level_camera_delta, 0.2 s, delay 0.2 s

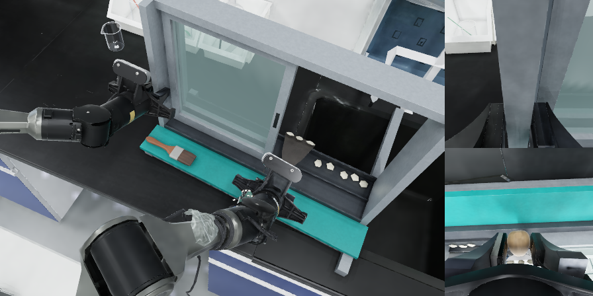R 143 728 353, 31 75 59, -87 -3 50, 26. L -122 649 567, 44 41 80, 88 0 -48, 15. Camera 817, 3 84 54, 100 -4 0

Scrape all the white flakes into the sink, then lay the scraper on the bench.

R527480495497497498474 L500500500500500500485
